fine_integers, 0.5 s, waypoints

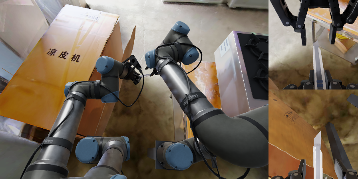R 462 -69 327, -21 34 -91, -84 -55 -1, 51. L 422 -4 327, 31 -51 -80, -85 -52 -1, 20. Camera 10 6 1052, 41 1 -91, 7 -100 2
46159,-6858,32719,-25400,13742,5307,5085,42230,-413,32660,23743,-13399,7879,2001

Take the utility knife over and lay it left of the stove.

45268,-5514,29719,-25399,13767,5352,5021,42696,-1384,32660,23703,-13199,7999,37
